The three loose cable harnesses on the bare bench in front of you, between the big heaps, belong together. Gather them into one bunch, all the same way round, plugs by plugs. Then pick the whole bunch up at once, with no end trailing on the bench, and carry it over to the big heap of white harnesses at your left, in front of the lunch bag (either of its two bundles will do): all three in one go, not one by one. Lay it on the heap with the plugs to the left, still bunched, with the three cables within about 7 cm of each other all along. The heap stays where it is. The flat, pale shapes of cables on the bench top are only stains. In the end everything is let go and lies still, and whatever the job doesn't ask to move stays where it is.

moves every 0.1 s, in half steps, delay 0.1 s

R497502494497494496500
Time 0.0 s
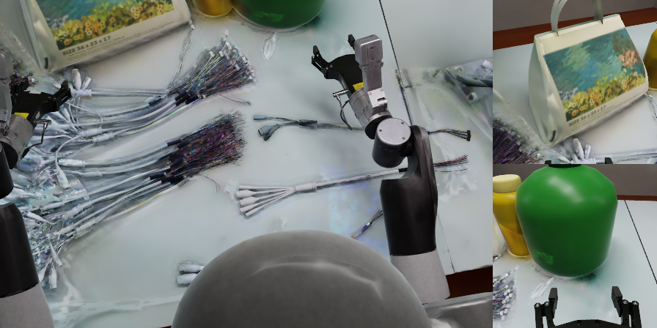C575 R548741377469529590594499533070e583733239 L405734350503558581600504494070e420719224

R496502485491488493500
R493500477487480488500
R491500473486474486500
R493498473484472484494
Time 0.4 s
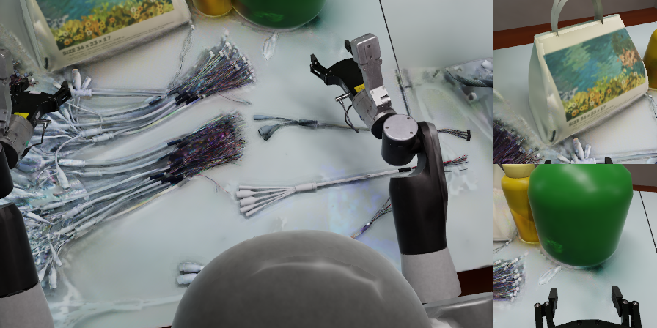C575 R546742372461539584590497544070e589731241 L405734350503558581600504494070e420719224

R493498473484474482494
R493496475484474484494
R491498475484472484500
R495498475484472482500
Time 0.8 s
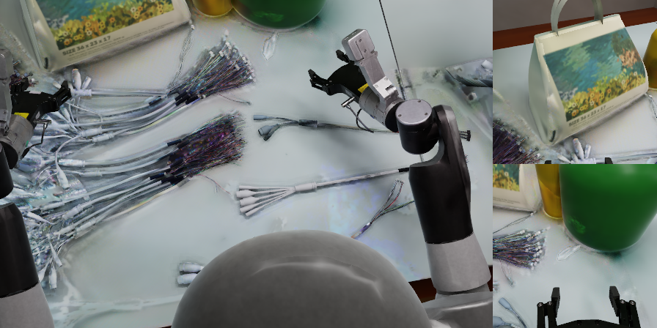C575 R543743366450554568579495561064e600726248 L405734350503558581600504494070e420719224

R495500475484474484500
R495500475486474484500
R495502475486472482500
R495502475486472482494
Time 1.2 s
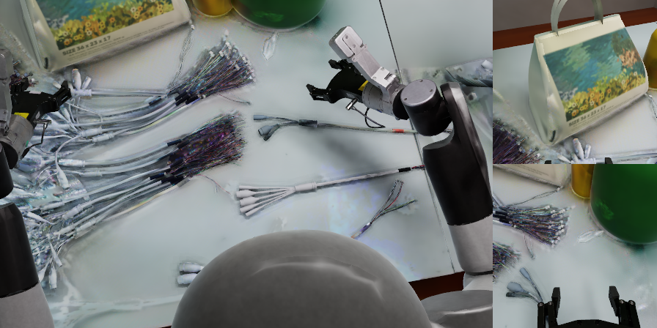C575 R541744359445567550564495577063e610719257 L405734350503558581600504494070e420719224

R497502477486472482494
R497506475488472482494
R497508477490472481500
R495510477490472481500
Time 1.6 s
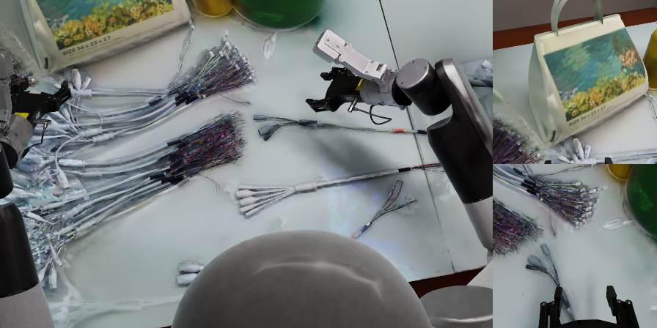C575 R540746352446578530545498589057e616709267 L405734350503558581600504494070e420719224

R495510477492470483500
R494510479496472485500
R498510486498478486500
R497510488497482490500e507464529
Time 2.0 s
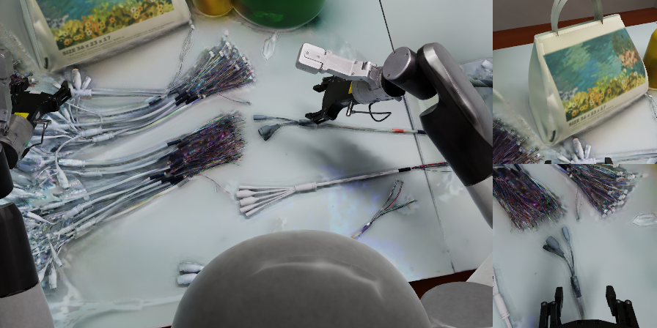C575 R538749347451586514526499597056e617702274 L405734350503558581600504494070e420719224

R499504496499490494500e509466521
R506502501501492494494
R499504494499488494494
R499508492499488492500
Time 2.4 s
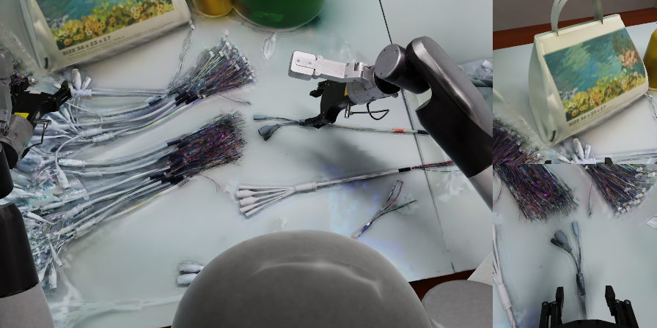C575 R538751345454588508516499599053e618697278 L405734350503558581600504494070e420719224

R495506491499488494500
R495506489499488494500e502474518
R497504496500492496500e504472517
R505498505
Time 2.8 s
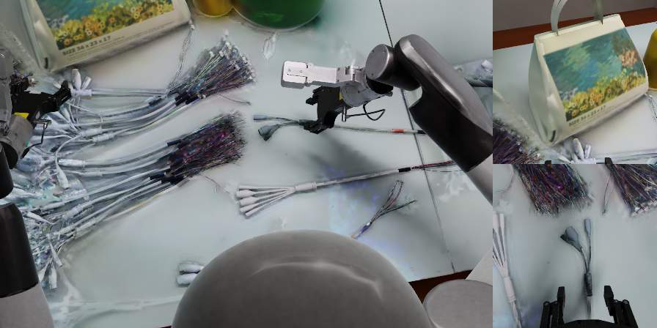C575 R537753342457590503508500600051e617695281 L405734350503558581600504494070e420719224

R503498504
hold
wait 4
R502514502498500498495
R501528504499500496495
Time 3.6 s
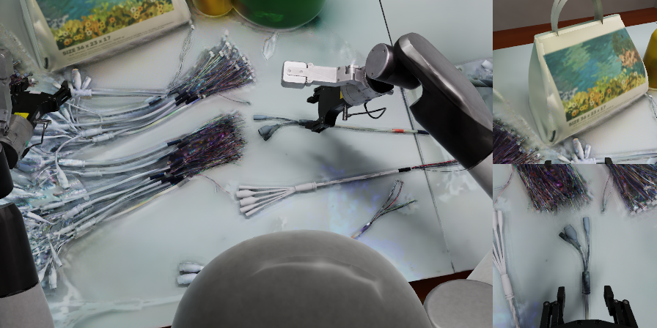C575 R537753343458591503508500600050e617693282 L405734350503558581600504494070e420719224

R501546504499498492490
R501554506499498490492
R500536502499500494495e491496511
R498530502500500498493e495492509
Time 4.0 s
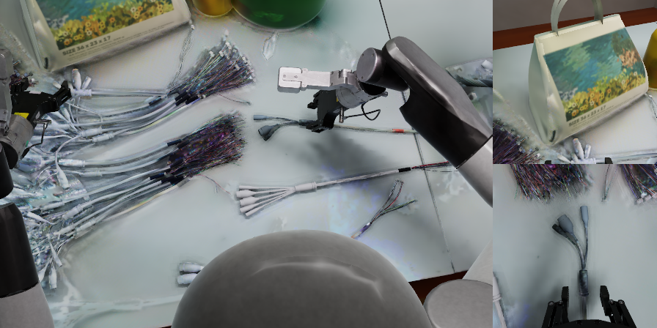C575 R538762344463593502507500600041e615695283 L405734350503558581600504494070e420719224

R505532507500500496494
R504532502499500496500
R498518502
R498516500
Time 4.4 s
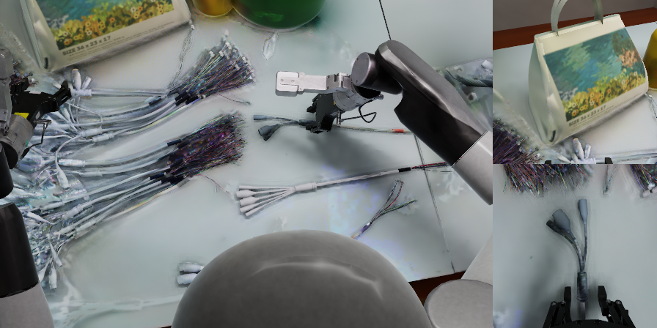C575 R539767345465594503507500600035e614694284 L405734350503558581600504494070e420719224

R498520498
R499520496
R499518496
R499518496
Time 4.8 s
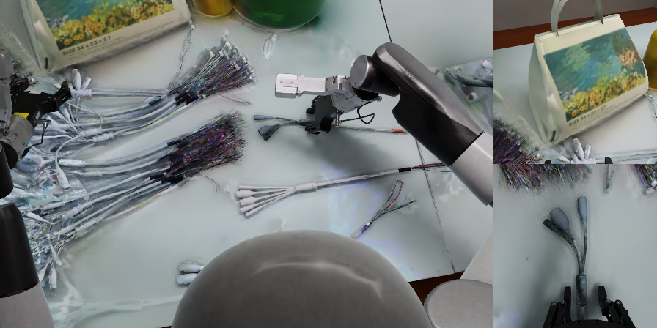C575 R539770345465594503507500600035e613695284 L405734350503558581600504494070e420719224

R499516496
R499512496498498498493e497494506
R498512498500498498493e497494506
R498506500500500500468
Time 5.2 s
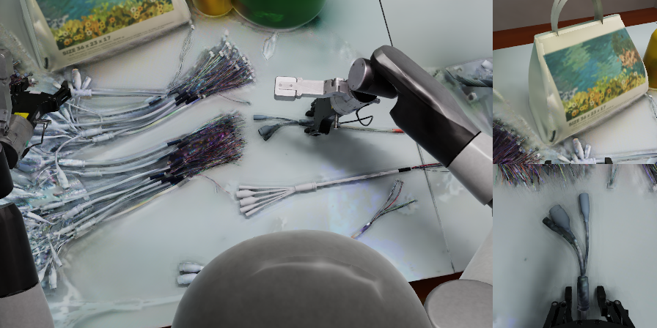C575 R539773345466594502507500600031e612696284 L405734350503558581600504494070e420719224

R500506496498500500471
R500504496500500500484
R499502496500500500486
R499502496498500500486
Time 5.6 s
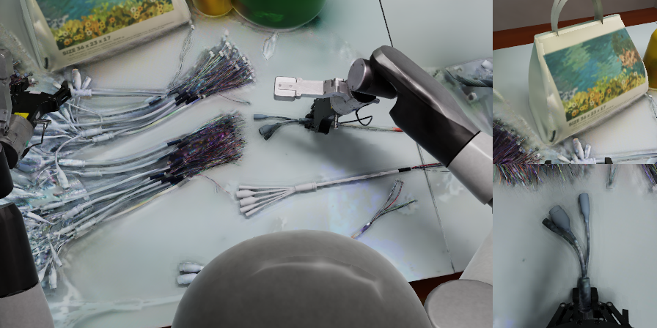C575 R539773345466594503507500600015e612695285 L405734350503558581600504494070e420719224

R499502496498500500486
R500502498
hold
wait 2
R499478496500498498490
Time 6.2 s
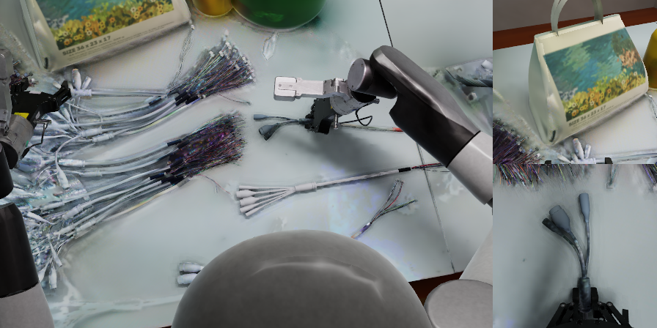C575 R539773345466594502507500600015e612695285 L405734350503558581600504494070e420719224

R499456492500498496490
R501424488503496492490
R505406478503494490490
R502404464503490490490
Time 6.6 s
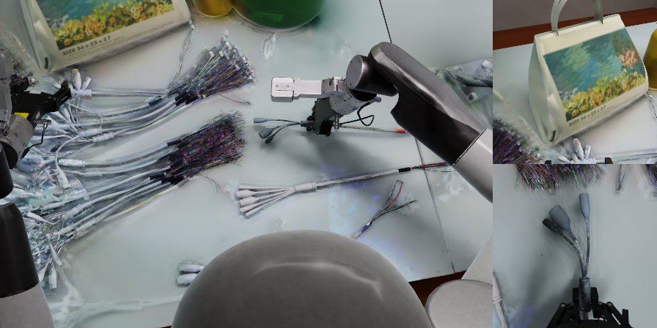C575 R539764340470595500505502600015e614691285 L405734350503558581600504494070e420719224

R504414450503488488490
R505438444503486490490e526444501
R505458442505486493490e527450497
R508468451505488493490
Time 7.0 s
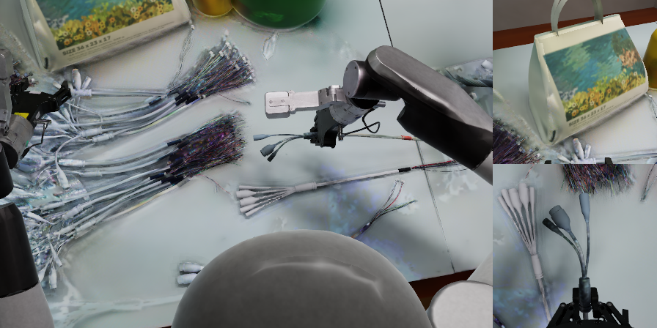C575 R539750328477597497496502600015e619682286 L405734350503558581600504494070e420719224

R503478446502488496490
R503486442502488498490
R505490442502488498490e522472485
R506494465502492498490e515472494
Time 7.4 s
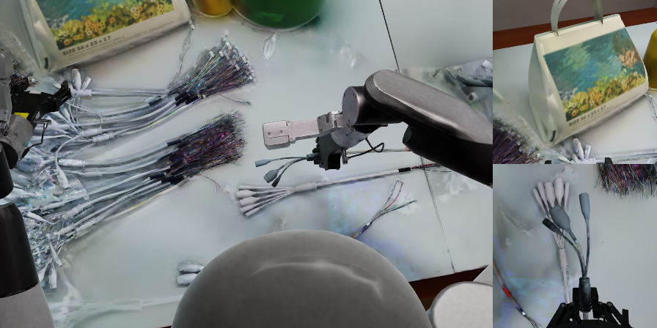C575 R539747315480598496487501599015e623678284 L405734350503558581600504494070e420719224

R507492479504494499490
R503494476502494500490
R501498474502494500490
R501498478
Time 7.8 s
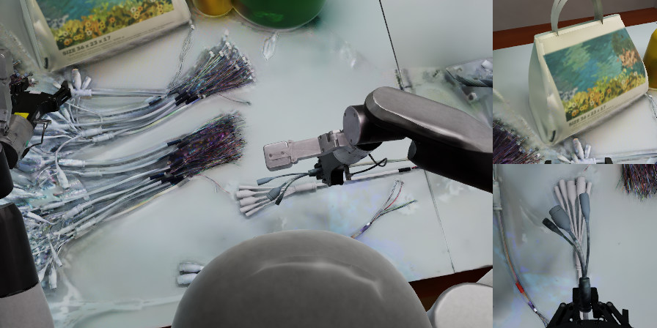C575 R540746309481598496482500598015e625675282 L405734350503558581600504494070e420719224

R502498482500496500490e506480499
R502498486e504478500
R502494496504498500490
R501496492504498500490
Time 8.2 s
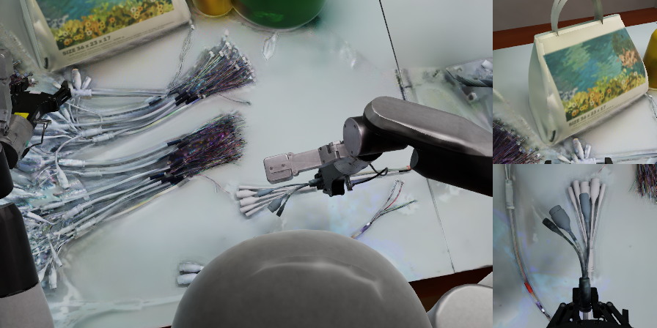C575 R540746304481598495479501598015e626672281 L405734350503558581600504494070e420719224

R501496490502496500490
R501498492
hold
hold
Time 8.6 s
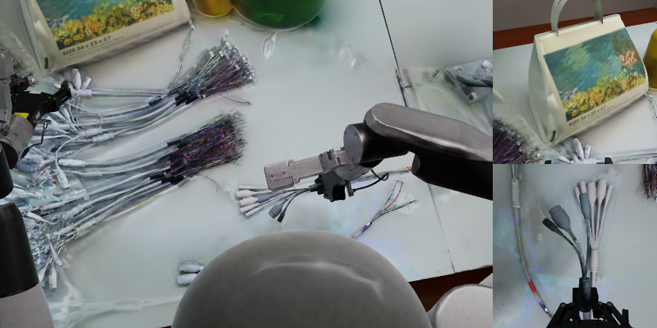C575 R540746302481598495477501597015e627672281 L405734350503558581600504494070e420719224

R500498504
R500498504
hold
hold
R500516502
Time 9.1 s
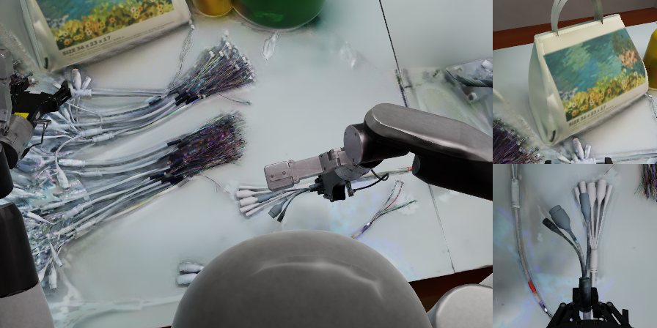C575 R540746302481598495477500597015e627672281 L405734350503558581600504494070e420719224

R498534502500500502490
R496556498497498506490
R495566495495498509490
R499546492495500505490
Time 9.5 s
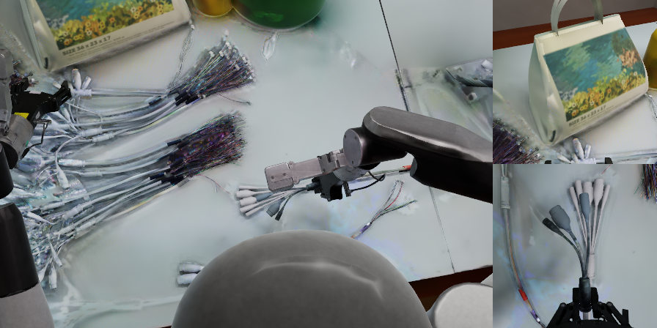C575 R539753304478597496477498597015e627675280 L405734350503558581600504494070e420719224

R501538492495500505490
R497538496497500510490
R501538494495502507490
R501532494495500505490
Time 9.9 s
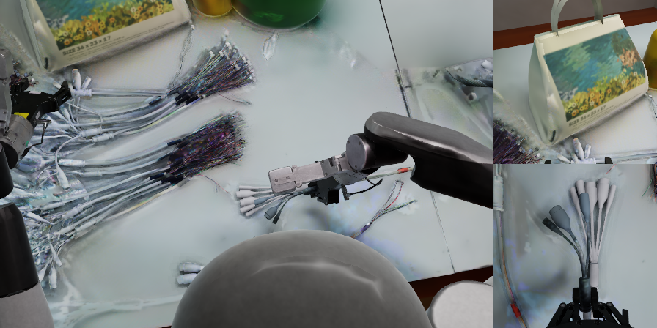C575 R539761303472596494477499597015e628677278 L405734350503558581600504494070e420719224

R499526496497500506490
R499522496
R499520494498500504490
R497518496
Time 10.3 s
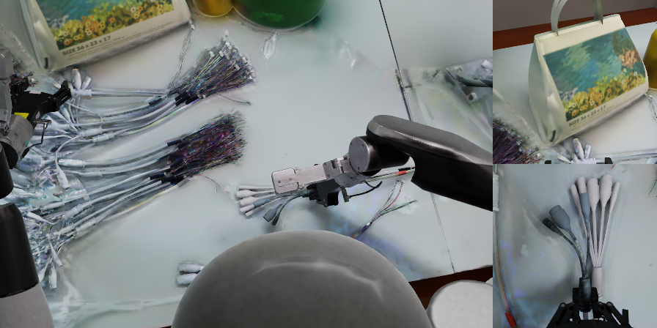C575 R538766303469595493477499597015e628679277 L405734350503558581600504494070e420719224

R499516496498500504490
R499514496
R500516496
R500510498498500500515
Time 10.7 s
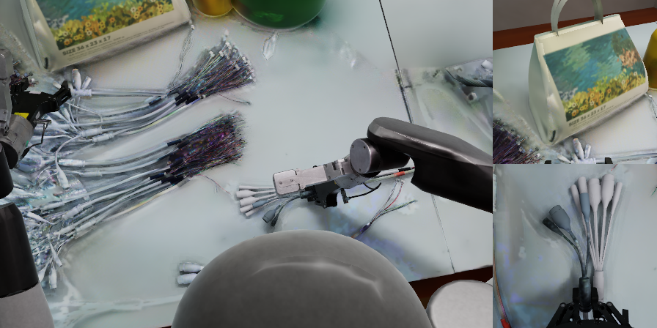C575 R538769303467594493477499597015e628680277 L405734350503558581600504494070e420719224

R498504498498500500515
R499502496500500500513
R498502500500500500506
hold
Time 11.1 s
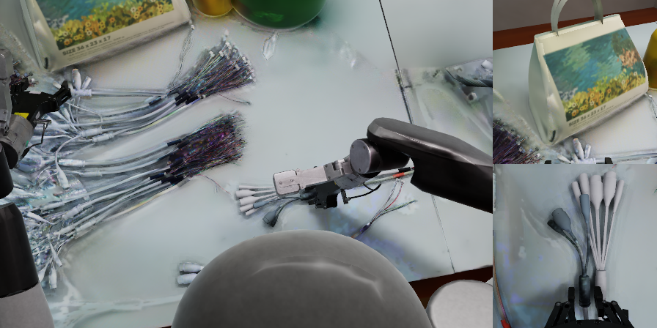C575 R538769302467594492477500597026e628680277 L405734350503558581600504494070e420719224

hold
hold
hold
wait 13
R498482500
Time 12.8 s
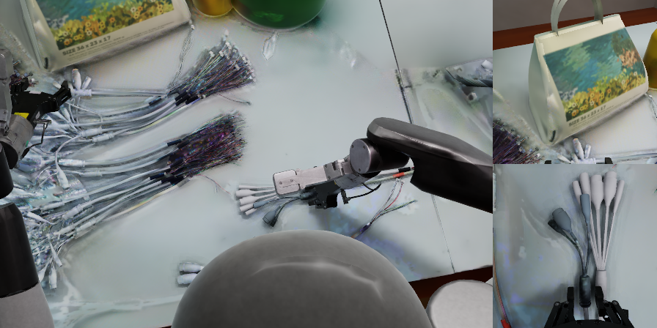C575 R538769302467594492477500597027e628680277 L405734350503558581600504494070e420719224

R498462498
R479446477501502504505
R461442455501504504505
R454466444500502504506
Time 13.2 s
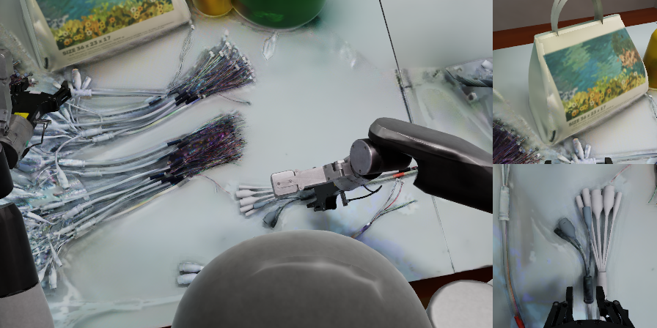C575 R536762299466594492479500598031e629679276 L405734350503558581600504494070e420719224

R452490444499500506500
R451502438497502506500
R471502458
R469502458498500504500
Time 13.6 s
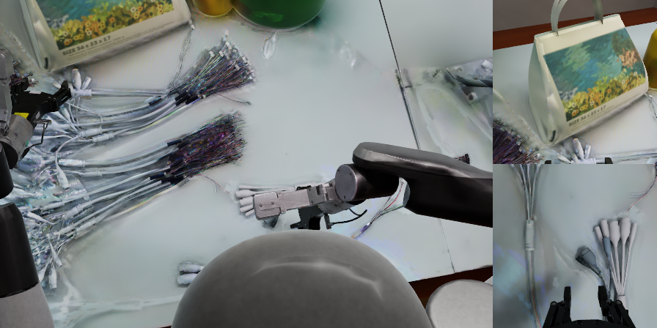C575 R527759289463593493481499598035e627682277 L405734350503558581600504494070e420719224

R460502451500502504500
R455502438497502506500
R469500456
R476502463496500503508
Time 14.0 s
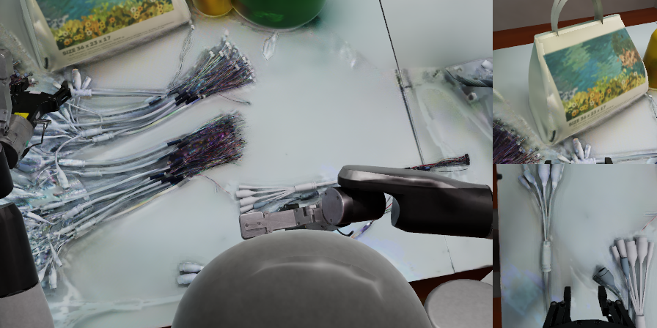C575 R520759280461592494483499599035e624688277 L405734350503558581600504494070e420719224

R476502469498500504508
R476500467498500502505
R479500471
R483500478498500502500e489508509
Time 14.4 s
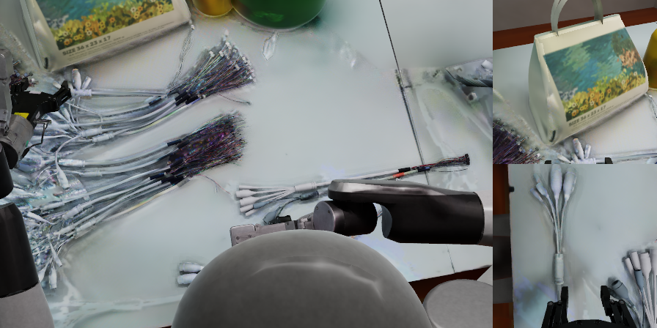C575 R516759275460591494484500599042e621693278 L405734350503558581600504494070e420719224

R486500482e493500509
R487498488500500502500
R488500486
R490500485
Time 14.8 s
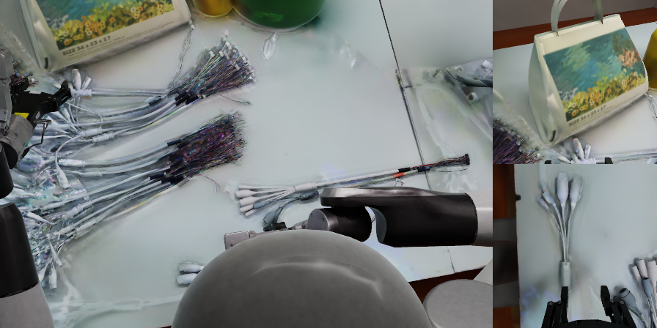C575 R514760272459591494484500599042e619694279 L405734350503558581600504494070e420719224

R488500482500500502500
R491500489e495496507
R497500492e499490510
hold
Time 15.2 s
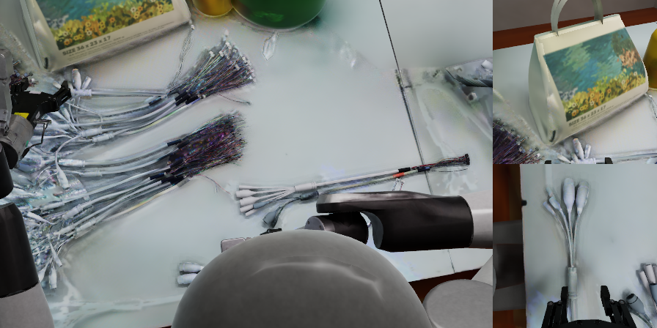C575 R512760269459591493485500599042e618695279 L405734350503558581600504494070e420719224

hold
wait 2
R501512492500500496500
R504524484501500492500
R503534476499500490491
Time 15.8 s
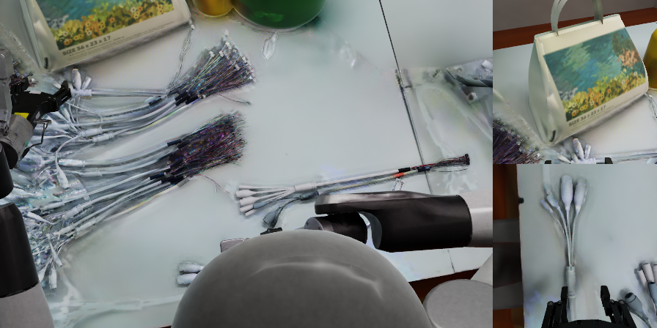C575 R513761269460592495485499599042e617696280 L405734350503558581600504494070e420719224

R503534478499500492491
R502530480499500492494
R503518488e486494518
R500514500
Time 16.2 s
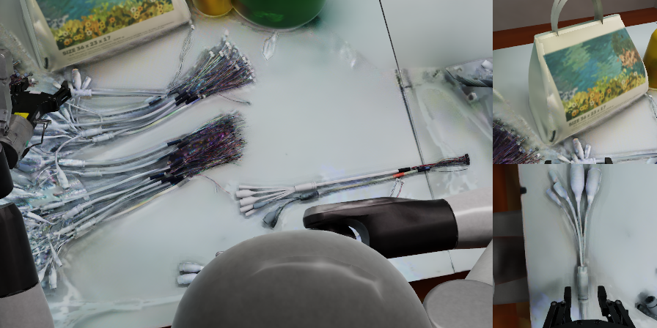C575 R514767265466594494485501599035e614698281 L405734350503558581600504494070e420719224

R498516502
R500518500
R500516498e492486517
R500516498e489482521
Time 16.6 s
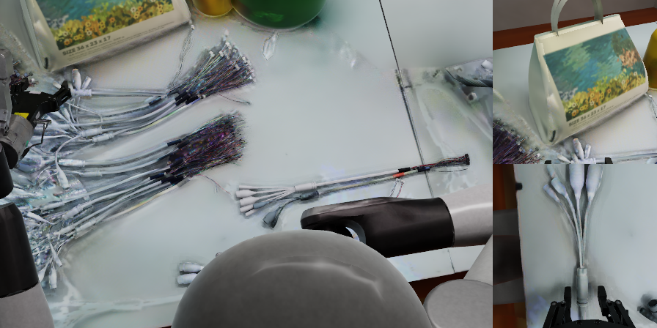C575 R514770265466594494485501599035e613697283 L405734350503558581600504494070e420719224

R499510506
R500508502502500500493
R498508500500500500493
R500508498500500500468e492490513
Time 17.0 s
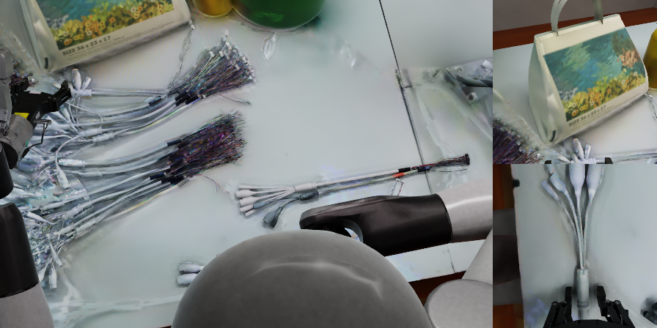C575 R514772265466594495485500599031e612695285 L405734350503558581600504494070e420719224

R498504498500498500471e492488513
R500500502500498500484
R500500500500500500486
R500500500500500500486
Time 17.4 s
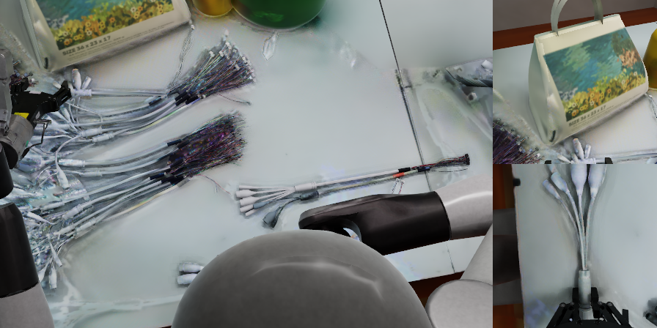C575 R514773265466594495485500599015e611694287 L405734350503558581600504494070e420719224

R500500500500500500486
hold
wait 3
R498474504501500494490
R497450508501500490490
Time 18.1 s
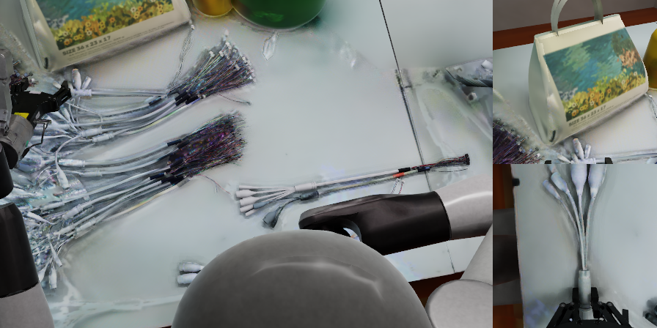C575 R514772265467594495485500599015e610693288 L405734350503558581600504494070e420719224

R490416519503498488490
R492396531504498484490e432378592
R501382559510498481490e435334589
R507376573512498481490e448314564
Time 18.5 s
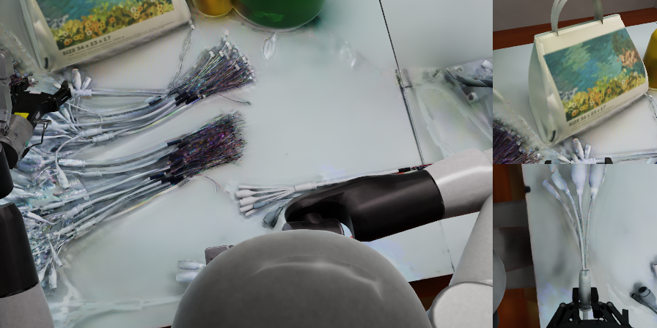C575 R514758266477597492486505599015e604683296 L405734350503558581600504494070e420719224

R522410581514498488490e493348521
R532452581513498496490
R547474564504502497490
R529484540
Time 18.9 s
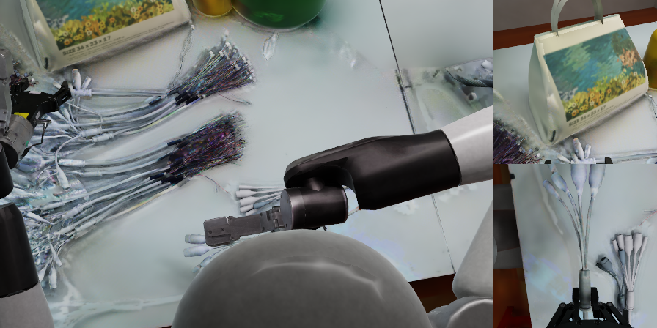C575 R520743279485599496484501599015e603658300 L405734350503558581600504494070e420719224

R533494540e535458476
R547500546e547452465
R552498555502502502490
R536498539
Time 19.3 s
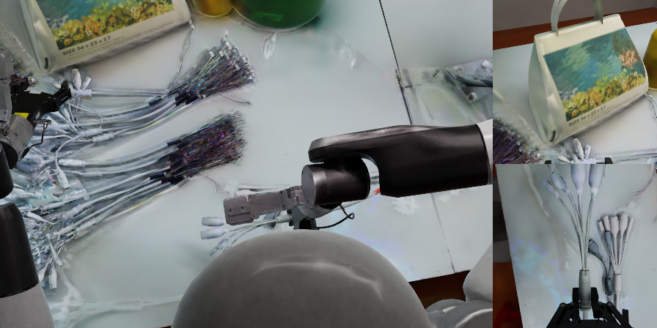C575 R527742287485599497484501599015e611650295 L405734350503558581600504494070e420719224

R530498532e521464476
R529500530e515462478
R528498532
R521498525
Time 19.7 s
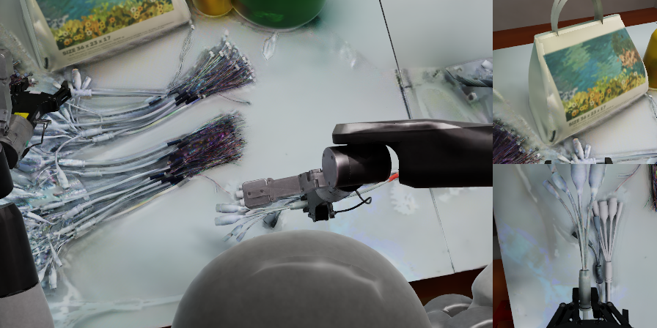C575 R534742293484599496484501599015e616645290 L405734350503558581600504494070e420719224

R516498520
R514498516
R512498514
R510500513502502502490
